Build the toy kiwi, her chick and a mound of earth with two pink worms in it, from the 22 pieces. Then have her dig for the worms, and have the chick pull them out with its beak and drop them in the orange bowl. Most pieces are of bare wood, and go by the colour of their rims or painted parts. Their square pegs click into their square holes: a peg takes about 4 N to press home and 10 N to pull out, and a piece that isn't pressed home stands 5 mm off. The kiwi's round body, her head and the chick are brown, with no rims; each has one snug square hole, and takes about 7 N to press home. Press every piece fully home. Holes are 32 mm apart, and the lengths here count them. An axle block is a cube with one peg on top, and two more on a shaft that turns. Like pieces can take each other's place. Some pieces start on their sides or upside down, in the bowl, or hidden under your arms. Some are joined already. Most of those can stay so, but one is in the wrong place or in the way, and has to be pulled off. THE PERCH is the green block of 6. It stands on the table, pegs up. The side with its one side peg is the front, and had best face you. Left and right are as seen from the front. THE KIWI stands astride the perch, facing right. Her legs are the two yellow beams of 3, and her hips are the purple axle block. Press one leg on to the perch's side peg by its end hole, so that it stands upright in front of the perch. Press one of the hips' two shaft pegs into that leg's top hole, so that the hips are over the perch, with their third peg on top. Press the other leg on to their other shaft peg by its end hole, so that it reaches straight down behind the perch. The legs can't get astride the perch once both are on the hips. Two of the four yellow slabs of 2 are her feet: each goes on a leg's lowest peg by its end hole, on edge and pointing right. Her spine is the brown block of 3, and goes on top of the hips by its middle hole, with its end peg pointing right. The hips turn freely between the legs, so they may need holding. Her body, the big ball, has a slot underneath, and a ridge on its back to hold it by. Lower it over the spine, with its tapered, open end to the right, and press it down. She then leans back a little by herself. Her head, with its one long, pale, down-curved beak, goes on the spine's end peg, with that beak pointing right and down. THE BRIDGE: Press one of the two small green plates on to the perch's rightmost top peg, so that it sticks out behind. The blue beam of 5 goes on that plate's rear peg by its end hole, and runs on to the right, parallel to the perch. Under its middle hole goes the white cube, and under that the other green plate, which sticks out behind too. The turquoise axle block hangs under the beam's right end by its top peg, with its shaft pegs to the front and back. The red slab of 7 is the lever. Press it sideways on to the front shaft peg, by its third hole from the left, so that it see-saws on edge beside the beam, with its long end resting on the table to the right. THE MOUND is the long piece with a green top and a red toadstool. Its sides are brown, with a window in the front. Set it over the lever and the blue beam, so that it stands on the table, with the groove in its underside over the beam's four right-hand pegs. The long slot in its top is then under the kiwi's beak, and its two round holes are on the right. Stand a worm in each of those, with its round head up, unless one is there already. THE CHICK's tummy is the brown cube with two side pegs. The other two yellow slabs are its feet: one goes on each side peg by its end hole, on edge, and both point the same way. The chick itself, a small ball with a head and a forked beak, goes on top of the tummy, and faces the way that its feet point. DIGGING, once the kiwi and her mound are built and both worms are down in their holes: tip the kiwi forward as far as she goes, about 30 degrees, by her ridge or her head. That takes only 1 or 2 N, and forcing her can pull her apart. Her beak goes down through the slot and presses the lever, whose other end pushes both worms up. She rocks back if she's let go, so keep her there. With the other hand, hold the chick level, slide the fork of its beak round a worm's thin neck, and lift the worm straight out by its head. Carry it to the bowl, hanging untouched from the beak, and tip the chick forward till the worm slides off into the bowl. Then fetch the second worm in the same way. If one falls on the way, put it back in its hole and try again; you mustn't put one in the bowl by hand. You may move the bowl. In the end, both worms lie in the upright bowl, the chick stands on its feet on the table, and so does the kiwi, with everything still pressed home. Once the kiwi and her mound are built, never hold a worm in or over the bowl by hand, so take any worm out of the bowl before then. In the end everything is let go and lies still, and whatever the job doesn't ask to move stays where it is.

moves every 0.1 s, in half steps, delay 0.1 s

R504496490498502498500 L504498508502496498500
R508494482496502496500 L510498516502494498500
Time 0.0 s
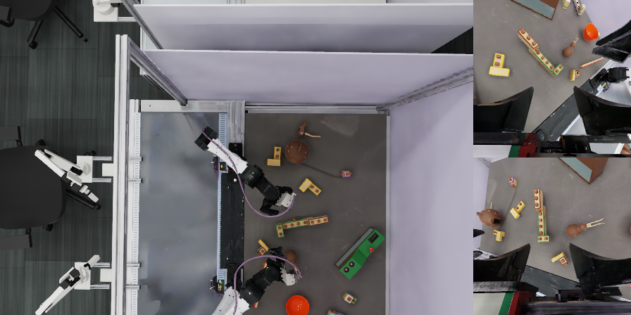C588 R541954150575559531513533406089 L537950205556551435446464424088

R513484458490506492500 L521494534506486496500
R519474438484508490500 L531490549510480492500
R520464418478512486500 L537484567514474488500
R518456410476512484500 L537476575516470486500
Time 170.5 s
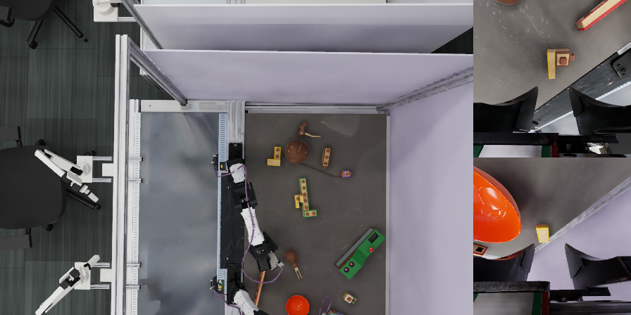C588 R563990051504600494566493425067 L515990159516597480426498433067

R482528518512500510500 L506516504
R482528516512500508500 L506516504
R482528516512500508500 L506514504
R482528518512502508500 L506514504
R480528518512502510500 L506514504
R480528516512500510500 L504516504504500496467
R480528516512500510500 L506518502504500496467
R482528516512500510500 L504516502504500496476
R482528516512502510500 L502514502
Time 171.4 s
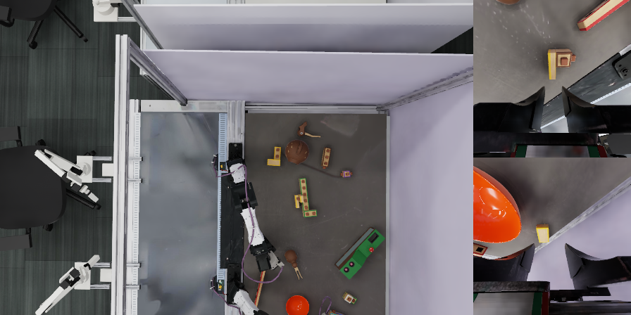C588 R563990051504600495566493425067 L515991159516597480426499433035

R482528516512502508500 L502512502
R482528516510502508500 L502510500
R482526516510500508500 L504516500
R482526516510500508500 L504520498
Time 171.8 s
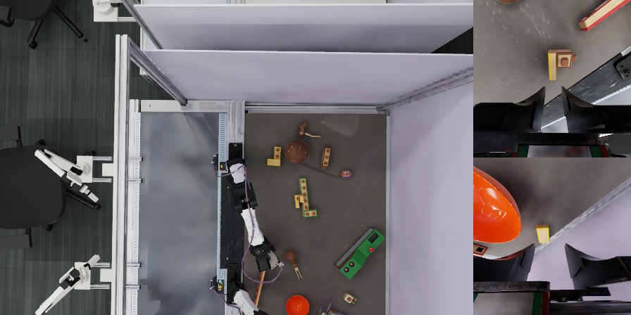C588 R563990051504600495566493425067 L515991159517597481426500433034

R480526516510500510500 L506526498
R480526516510502510500 L506528498
R480526516510502510500 L508528498
R480526516510502510500 L508528496
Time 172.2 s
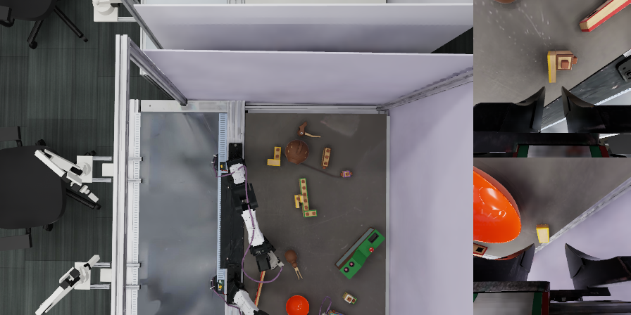C588 R563990051504600495566493425067 L515994159517597481426500433034

R480526516510500508500 L508528496
R480526516510500508500 L508528498
R482526516510500508500 L510528498
R486522514510502508500 L510526498
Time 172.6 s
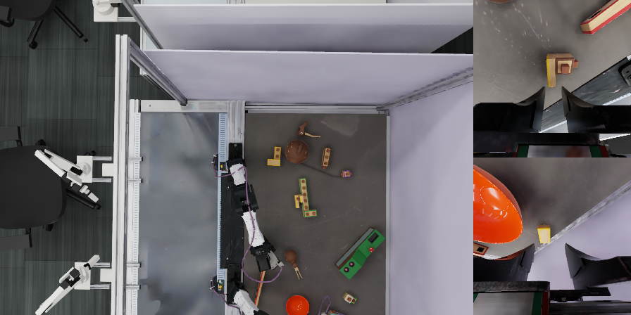C588 R562991052503600495566494425067 L515996158517597481426500433034

R488520512510502506500 L510526498
R488520512508502506500 L512526498
R490516510508500504500 L512526500
R490516510508500504500 L512522500
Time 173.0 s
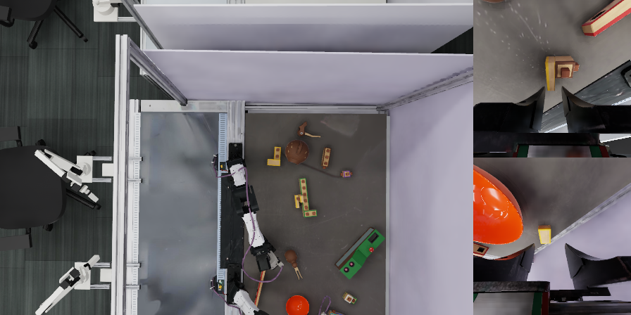C588 R562991052503600496566495425067 L515999158517597481426500433034

R490516510508500506500 L510516502
R488516510508502506500 L510512504
R490516510508502506500 L510510504
R490516510508502504500 L510510504
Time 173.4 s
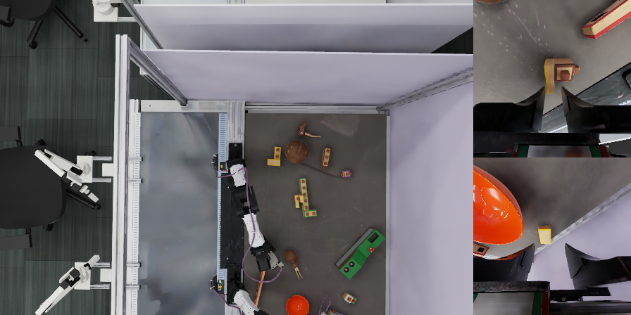C588 R562991052503600496566495425067 L515999157517597481426500433034

R490516510508500504500 L510510506
R490514510508500504500 L510508506
R490514510506500504500 L510510506
R490516510506502506500 L510508506
R490514510506502504500 L510508506
R488514510508500506500 L510508506
R490514510506500506500 L510508506
R490514510506500504500 L510508506
R490514510506502504500 L508508504
R490516510506502504500 L506508504
R488514510508500506500 L504506502
R488514510508500506500 L504502502
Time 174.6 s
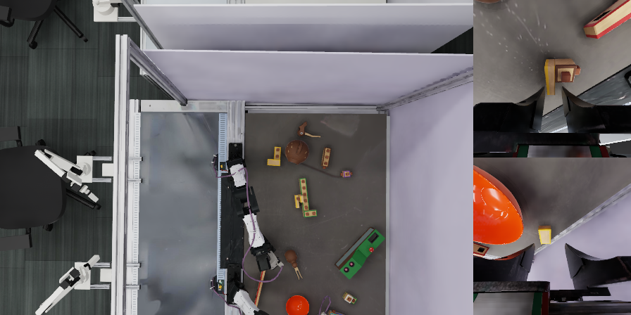C588 R562991052503600496566495425067 L516999158517597481426500433034

R488514510508500506500
R490514510506502504500 L504502502
R490514510506502504500
R490514510506502504500
R488514510506500506500
R488514510508500506500
R488514510506500506500
R490514510506500504500
R490514508506500504500 L502500500500498500466
R490514510506500506500 L502500500500498500466
R490514508506500504500 L500500500500498500478
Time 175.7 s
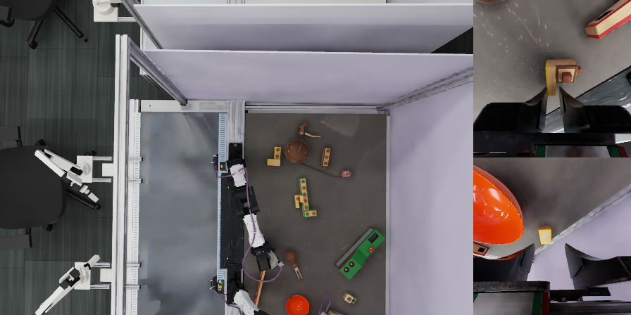C588 R562991052503600497566496425067 L516999158518597481426501433015

R490514508506502504500 L500500500500500500485
R490514508506500504500 L500500500500500500485
R490514508506500504500 L500500500500500500485
R490514508506500504500
R490514508506502504500
R490514508506502504500
R490514508506500504500
R490514508506500504500
R490514508506500506500
R490514508506500504500
R490514508506502504500
R490514508506502504500
R490514508506502504500
R490514508506500504500
R490514508506500504500
R492512506506500504500
R492510506504500504500
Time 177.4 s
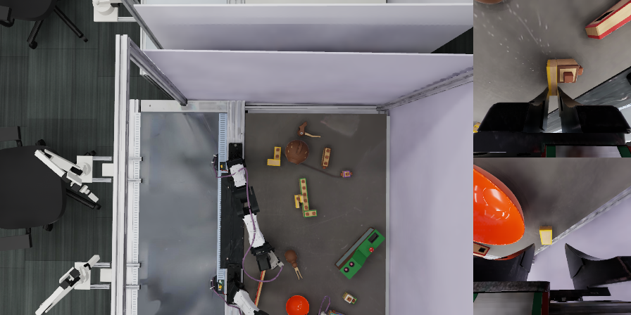C588 R562992052503600497566496425067 L516999158518597481426501433015

R494510506
R494510506
R494510506
R494510506
R494510506
R494510506
R494508506
R494506504
R496502504
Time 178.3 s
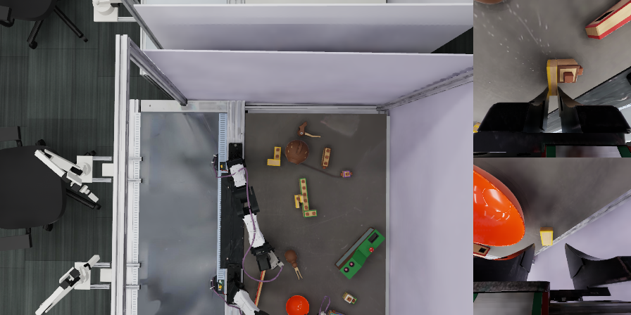C588 R561993053502600498566498425067 L516999158518597481426501433015

R496500504
R496500504
R492502504502500502482
R490502504502500502482
R488502504502500502487
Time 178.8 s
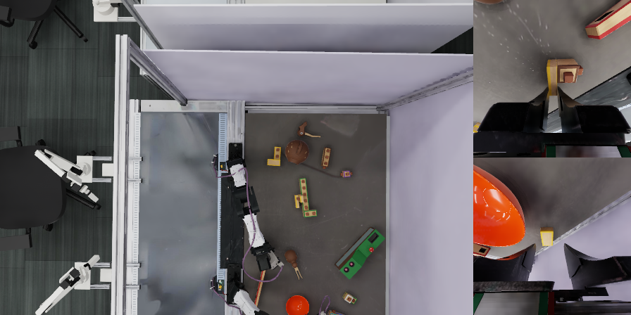C588 R561994053501600499566499425050 L516999158518597481426501433015

R490500504
R492498502
R496494500
R500494498
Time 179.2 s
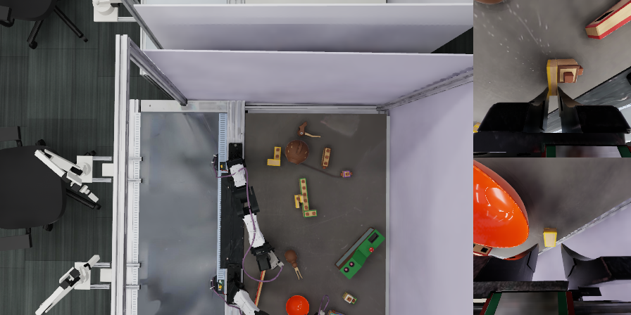C588 R559995054499600500566500425050 L516999158518597481426501433015

R502496498
R502502498
R502508496
R504512496
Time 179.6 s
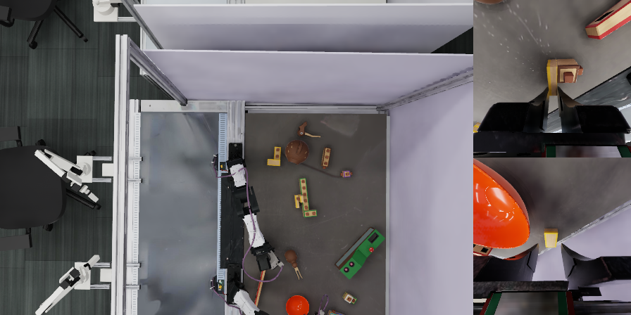C588 R559996054499600500566501425050 L516999158518597481426501433015

R506512494
R506510496
R506512496
R504516496
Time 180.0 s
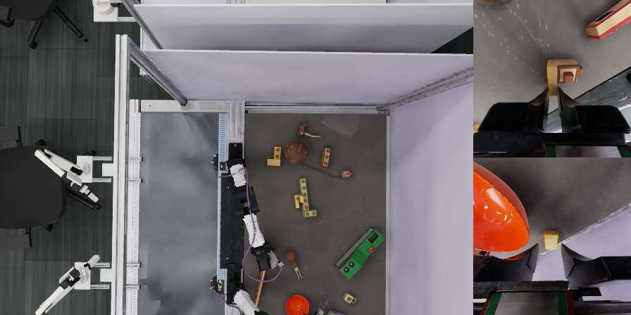C588 R559997054499600500566500425050 L516999158518597481426501433015

R504520496
R504520496
R506520496
R506520496
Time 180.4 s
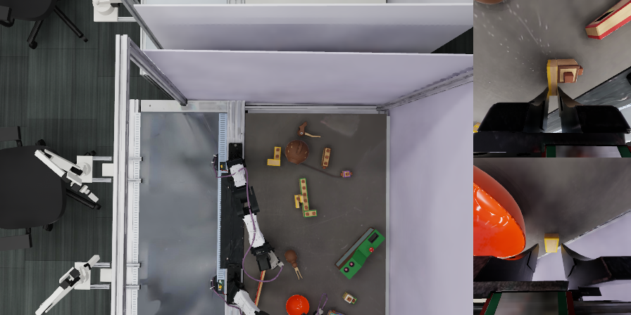C588 R559999054499600500566500425050 L516999158518597481426501433015

R506520496
R506518496
R506512496
R504506496
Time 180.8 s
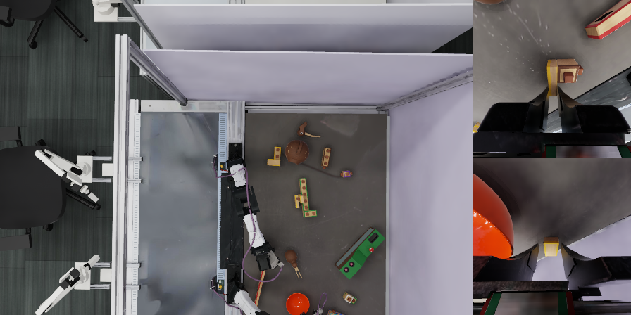C588 R559999054499600500566500425050 L516999158518597481426501433015

R504504498
R502502498
hold
hold
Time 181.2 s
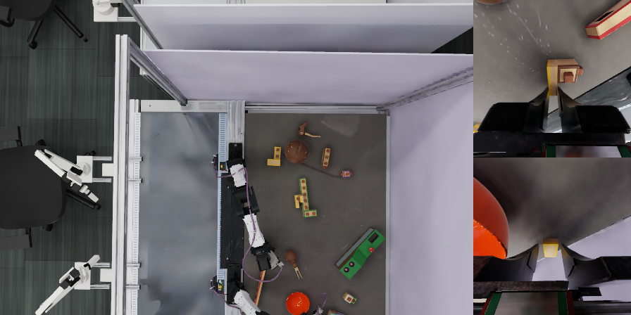C588 R559999054500600500566500425050 L516999158518597481426501433015

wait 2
R502502498500500498460
R502502500500500498460
R502500500500500498461
R502500500500500500471
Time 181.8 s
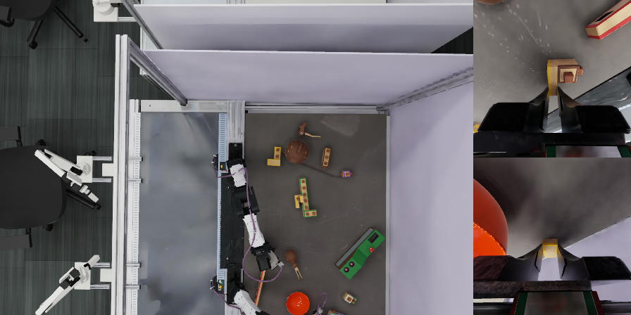C588 R559999054500600500566500425030 L516999158518597481426501433015

R500500500500500500471
R502500500500500500471
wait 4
R502492498 L500494500
R502486498 L500486500
R504468498 L504472498498498500490
R504452498 L508458498498496500490
R510424502500502496490 L522440496492488498490
R516400506500504492490 L536424489486482496490
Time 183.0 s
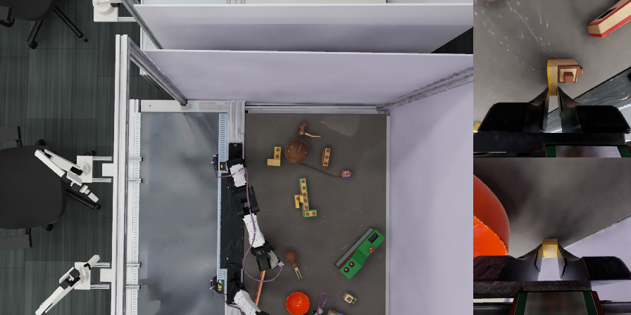C588 R559999054499600500566501425030 L516999159518597483426502433015

R526384517504508486490 L560412481476472492490
R531374531508512482490 L576402477470464489490
R541382551513518474490 L588392474462458485490
R547392565517522470490 L593384472460454481490
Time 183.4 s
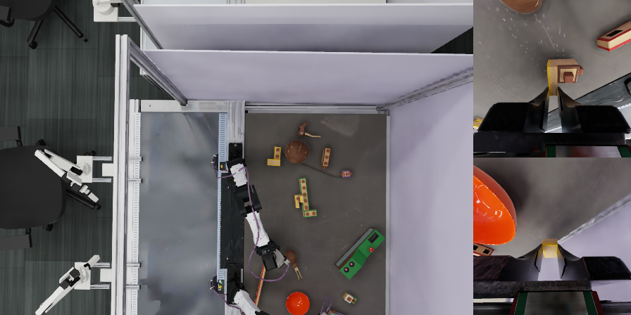C588 R563990054505600503563500422030 L525996160521596482435500424015

R537418561514518476490 L569398471464464483490
R545436571519520474490 L571398469462464481490
R553444575521522470490 L573398471460464481490
R549448563519520472490 L567404473464468483490
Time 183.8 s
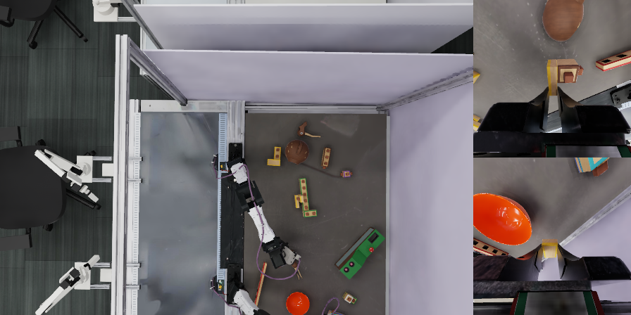C588 R568986062512599511557502418030 L533991160528594479446497416015

R557442569521520468490 L578396477460464481490
R563442575525520466490 L584390478458462479490
R559446565521518468490 L572394477462468481490
R561442575525516468490 L578386483460466479490
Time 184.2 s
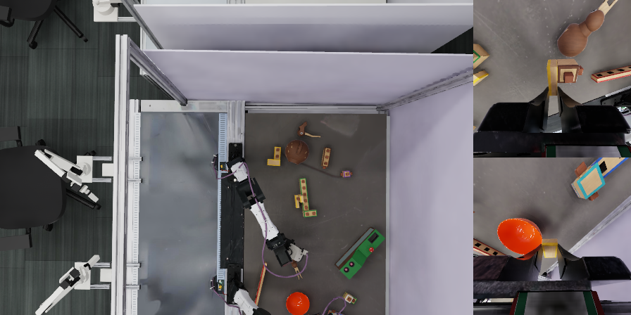C588 R574984071521596520550507414030 L541986160535591476459492409015

R560440583529516467490 L580382484458464477490
R551444575527516469490 L572388485460468479490
R552438583531514471490 L578380489458466477490
R552434587535514471490 L580378492458464477490
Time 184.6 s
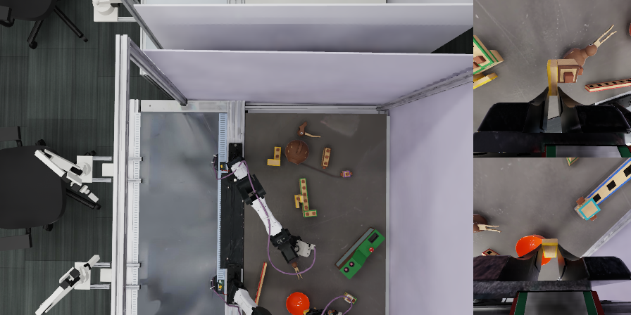C588 R580981080531590529544513411030 L550980161542587474471486405015

R548436579531512473490 L572384493460468477490
R546430587535510473490 L574378495458466475490
R544424591537508473490 L574372499458466475490
R540424583534506475490 L566378497462470477490
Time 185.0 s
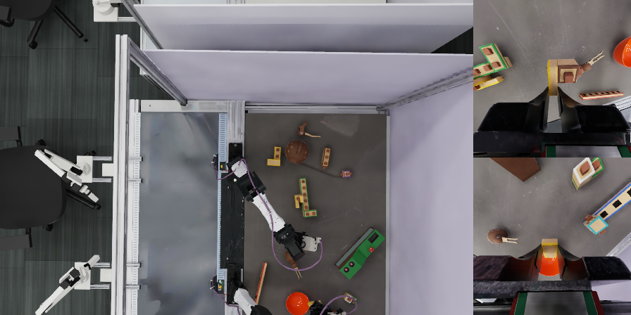C588 R585978090539583540540524412030 L558974164550582473483478404015

R536420589538504475490 L562384499464474477490
R532416593542502477490 L556388497466476477490
R526420586538502479490 L544396493468480479490
R522412590540500481490 L536402491470484481490
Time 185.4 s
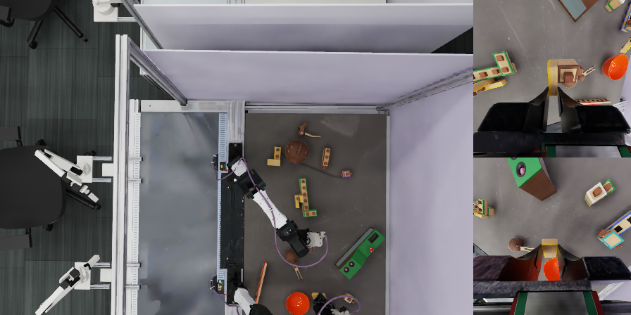C588 R589973102544572553539538416030 L564969166556578473493472404015

R518406596542498481490 L530406489472488481490
R516410586538496481490 L528410487474490481490
R510406590542494483490 L526412488476490480490
R504402592544492485490 L522416488478492482490
